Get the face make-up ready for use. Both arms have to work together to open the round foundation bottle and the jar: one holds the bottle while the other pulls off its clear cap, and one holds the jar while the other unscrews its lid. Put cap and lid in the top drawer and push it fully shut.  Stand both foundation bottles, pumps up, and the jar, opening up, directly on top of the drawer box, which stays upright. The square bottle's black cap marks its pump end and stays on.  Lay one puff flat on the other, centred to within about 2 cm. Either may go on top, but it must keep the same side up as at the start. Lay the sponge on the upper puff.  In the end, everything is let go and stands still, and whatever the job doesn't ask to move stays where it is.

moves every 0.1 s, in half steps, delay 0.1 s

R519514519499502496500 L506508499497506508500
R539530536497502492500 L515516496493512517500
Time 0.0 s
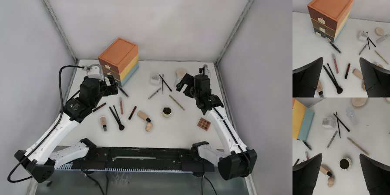C558 R557686383492553584590540484086 L454668377515532594597479492086

R553542552498502488500 L521524495490516525500
R547534549500500488500 L521520495493516523500
R543524553504498486500 L519512495495518523495
R544516559508496487500 L519504495497518522495
R555522569508498485500 L523504493494522525500
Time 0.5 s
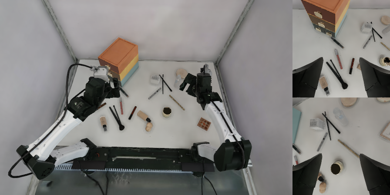C558 R565695389497559581592533479086 L456674376517540590599490486083

R548516558508498487500 L521500495495518519500
R546516557508498487500 L521502495495520521500
R548514560508496485500 L519504495497520522500
R559520569506498485500 L523506493496524524500
R550514560506498487500 L521502495497520520500
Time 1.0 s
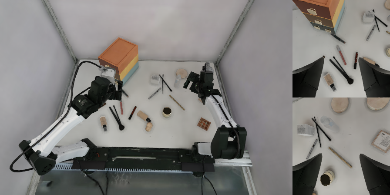C558 R574703398502561579594526477086 L459678375520547586597503476081

R549504564510498487500 L521500495497520520494
R550488572514496486500 L523500495497522522494
R562488584514498484500 L525502496495524523500
R552488572514498486500 L521502497497520520500
R552494570512498486500 L521504495495520519500
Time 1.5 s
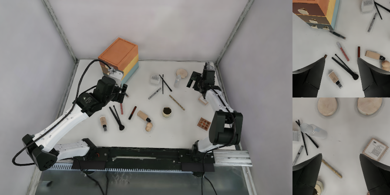C558 R584713406507565576595519475086 L463682374522555581592514465076

R554496571510498485500 L521504493497522520500
R565498582511498483500 L525506494495526521500
R556494571510500485500 L521502497497522518500
R557498567510498485500 L521504497495522518495
R559498569510498485500 L523504495495524519495
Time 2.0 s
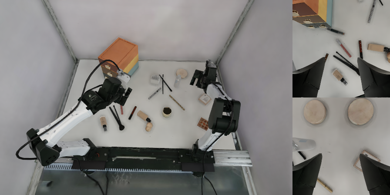C558 R592720415511566574596513475086 L466686373524561575585524453075

R569500583511500483500 L527504494495526521500
R560496570510500485500 L523502495497522518500
R559502565508500487500 L521504495495524518500
R561502568506500485500 L521504495495524518500
R571506579507500483500 L527508496495528519500
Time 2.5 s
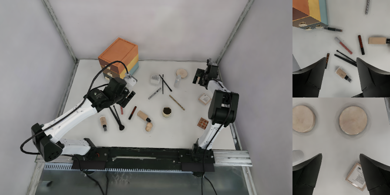C558 R601726424514567573596507475086 L469690372525568569576531442071

R561502566506500485500 L523506495496524516500
R550522548506500489500 L525510494495528519495
R539536538508500489500 L527510494493530521495
R535530537509500491500 L529506494495530519500
R530514533511502492500 L533516493493534523500
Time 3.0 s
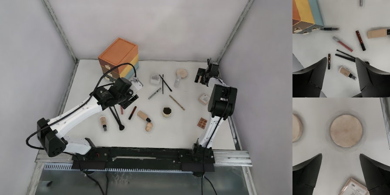C558 R607735431516568571597503475086 L473694371525574562562536431067

R526492528511502492500 L532522491490538527500
R522470528513502492500 L538524489487544530494
R523470524513502494500 L540528490487548532494
R521472521511502494500 L539530485485550532494
R521472521511502494500 L537530485485552530500
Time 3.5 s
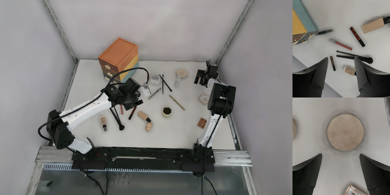C558 R608739432517568572597502476086 L479700371523583551539540417061

R521474519511502494500 L537530485485552530500
R521474519509502493500 L537530485484552528500
R519474519509502493500 L539532483484554528500
R520476517509502495500 L539532483482554528500
R520476517509502495500 L537532483482554528500
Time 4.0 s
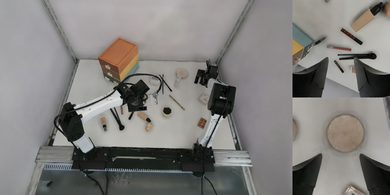C558 R608739433517567572597502476086 L486708369519591536506535407059

R520476517509502495500 L537532481480554527500
R520476517509502495500 L535534481480556525500
R520476517509502495500 L533534479478556525500
R518476517509502495500 L534534477476556525500
R514478516509502495500 L534534477474556524500
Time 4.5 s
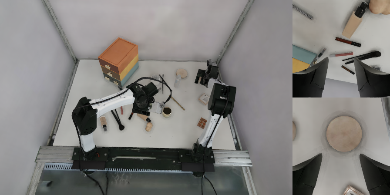C558 R609738433517567572597502475086 L492715368513596523476525406059

R506486513505500497500 L534536477474556523500
R503492507 L530538474472556522500
R501494504 L518526476477542517500
R502496502 L509526477482530512500
L501524480487520508500
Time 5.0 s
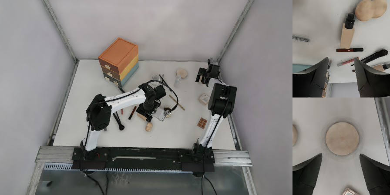C558 R611736435518564574597501475086 L500723367505600508447510416059

L501524482489514506500
L501530482489512506500
L499532480489510506500
L499532482489508506500
L499530482491508505500
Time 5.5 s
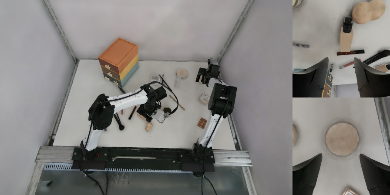C558 R611736435518564574597501475086 L500727366503600505441506419059

L499532482491508505500
R500504498 L499532482491508505500
R500504498 L498526484491506505500
R500504498 L498520484491506505500
R500504498 L496516483492504503500
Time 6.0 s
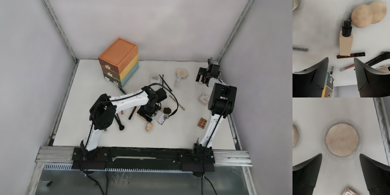C558 R611735435518564575597501475086 L501730366502600504439505421059

R500504498 L496512483492504503500
R500504498 L496512483492504503500
R498504498 L494510483492504503500
R498504498 L494510483491504505500
R498506498 L494510483491504505500
R498506498 L494510483491504505500
R498506498 L494510483491504505500
R498506498 L494510483491504505500
R498506498 L494508485493504503500
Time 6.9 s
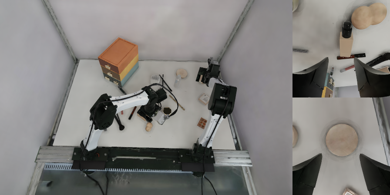C558 R611735435519564575597501475086 L501731366502600504439504421059

R498506498 L496506487495502503500
R498506498 L493502491
R498504498 L493502493
L493500495
L493502495
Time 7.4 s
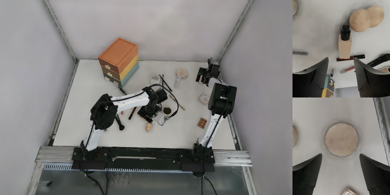C558 R611736435519564574597501475086 L502732365502600502438503422059

L493502495
L493500495
L493502495
L493502495
L493502495
L493502495
L493502495
L493500495
L493502495
L494502497
L496502497
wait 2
R502516502 L495516493
R503532505 L491530491
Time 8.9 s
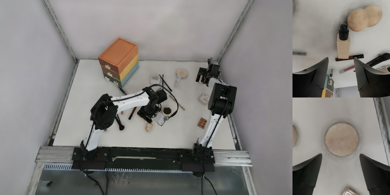C558 R611736435519564574597501475086 L501732364501600501438502422059

R505542509 L493544491
R506546511 L506546501
R508538513 L517540509505498491500
R510524518506500499500 L519538511505498491500
R512508526508500497500 L517534511503498492500
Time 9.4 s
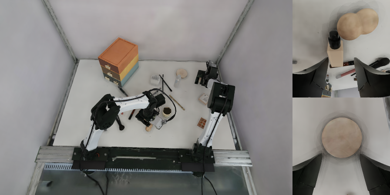C558 R611743435518567572597501475086 L498740362497600499437498422059

R513502532508500499500 L515528510503498492500
R513502534 L515518510503498492460
R513502534 L511510508503498494460
R510502528 L511506508503498494460
R511502524 L509506507503498496469
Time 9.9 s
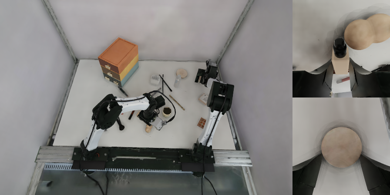C558 R612744440519564575597500475086 L499744362499600499437499422032

R509502520 L507506507503498496469
R509504520 L507506507503498496469
R506504513 L507482507
R505504507 L507460507
R504504503 L507444507
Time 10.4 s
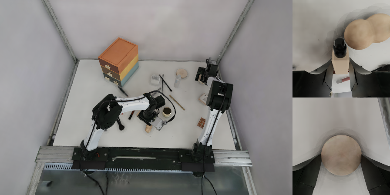C558 R613744444519563575597500475086 L499744362499600499437499422032

R504502501 L511444508503498494490
R504502501 L513438510505498493490
R504502501 L511436510505498493490
R504504501 L511432510507498493490
R504504501 L512432512507498491490
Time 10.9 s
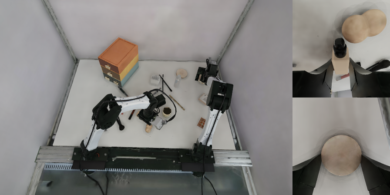C558 R613744444519563575597500475086 L498740362497600498437496422032

R504502503 L512432512507498491490
R504502501 L510434512507498491490
R504502501 L512432512508498489490
R504502501 L512432512510498489490
R504504503 L512436512510498489490
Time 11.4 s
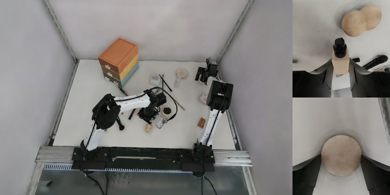C558 R613744444519564575597500475086 L498737362496600497438495422032

R504504501 L512438512510498487490
R504504501 L512442512510498487490
R504502501 L512446512510498487490
R504502501 L512448512510498487490
R504504501 L514450512510498487490
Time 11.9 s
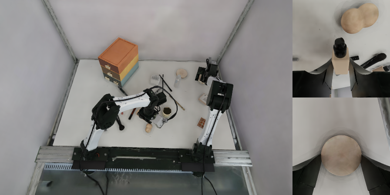C558 R613744444519564575597500475086 L498735362495600497438495422032

R504502501 L514450512510498487490
R504502501 L514450512510498487490
R504502501 L514450512510498487490
R504502501 L514450512510498487490
R504502501 L512454512510498489490
R504504501 L511468510507498491490
L503488505
L498506502
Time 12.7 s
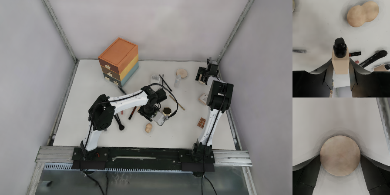C558 R614744444519564575597500475086 L500728363502600501437502422032

L496510501
R498502500 L498510502
L498510502
L498510502
L498510502
L498510502
L498510502
L498510502
L498510502
L498508502
L498508502
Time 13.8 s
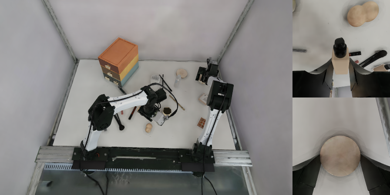C558 R614744444519564575597500475086 L500728363502600501438502422032

L498508502
R498502500500500500483 L489488521505488497490
R498502500500500500483 L480466540508478487490
R496502499500500500487 L479460543508476485490
R494502501500500500495 L476440555513470480490
R496502501500500500495 L477424559516466474490
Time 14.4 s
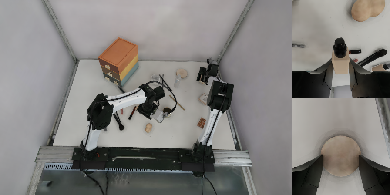C558 R615744444520564575597500475073 L497726366504600502444504417032

R496502501500500500495 L486430551516472474490
R494472497500500500505 L485422560519468470490
R493440495 L486416569521464467490
R484416496498494500500 L482408578522460463490
R476390496498488500500 L483398586524456459490
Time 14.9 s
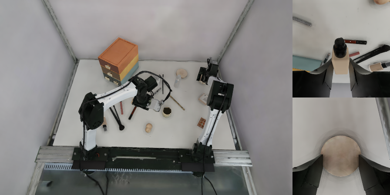C558 R615744444519564574597500475073 L492718374512599510460514409032

R461388506500474498500 L485398585525456457490
R447390516503462494500 L488400581525458457490
R451406519507464493500 L499422561519470464490
R445424518505460495500 L499422563522470463490
R433434518505454495500 L498418566522470461490
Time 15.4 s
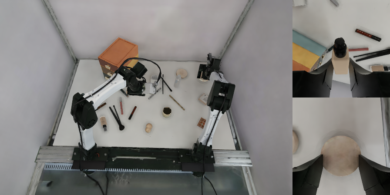C558 R611736444509569572599501486073 L485704388523594526491528405032

R438436521507460495500 L499426559521476465490
R431440526507454495500 L494414570524472461490
R426454523505450497500 L495408576526470459490
R439464517505460497500 L503418563524476463490
R433476516502456498500 L497412572528472460490
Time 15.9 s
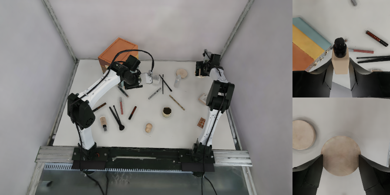C558 R603729447493568573600500509073 L481697396530589536512534407032

R423488513500450498500 L495412576530470458490
R435488513500458498500 L499420563526476463490
R429482516504454501500 L493412574530472460490
R421478513504450501500 L492404580533472456490
R414474520508444503500 L489398591538468451490
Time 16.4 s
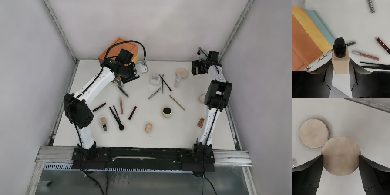C558 R596728450478569569595501530073 L477692405533582547533537413032

R406474520510440503500 L481390600540464447490
R399478515509438505500 L481386604542462446490
R399482511509436505500 L483386603544464446490
R412508505509446505500 L485388603546466446490
R425532499507454505500 L483390605548466446490
